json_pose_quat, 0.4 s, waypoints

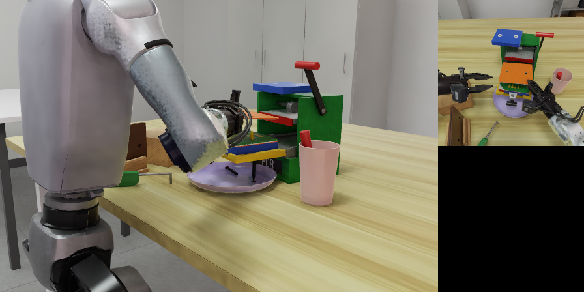R 305 -31 151, 88 47 -6, -8 3 -100, 3. L 272 98 200, 27 -94 -21, 56 -3 83, 23. Camera -265 -676 291, 61 76 -22, 78 -62 0
{"right": {"position": [0.305, -0.031, 0.151], "rotation": [0.601, -0.611, 0.394, -0.332], "gripper": 0.003}, "left": {"position": [0.272, 0.098, 0.200], "rotation": [0.621, 0.713, 0.315, -0.086], "gripper": 0.023}}

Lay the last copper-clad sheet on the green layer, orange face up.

{"right": {"position": [0.305, -0.027, 0.139], "rotation": [0.594, -0.603, 0.385, -0.367], "gripper": 0.000}, "left": {"rotation": [0.621, 0.712, 0.316, -0.087], "gripper": 0.024}}
